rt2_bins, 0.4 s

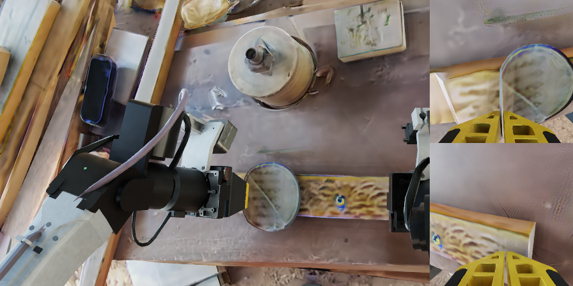R 290 -122 35, 7 43 -90, 3 -90 -43, 0. L 280 107 49, -5 -33 -94, -1 -94 34, 1. Camera 295 -201 713, 8 47 -88, 4 -88 -46

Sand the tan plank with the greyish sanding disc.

0 128 128 128 128 128 128 255 128 137 127 128 127 129 254
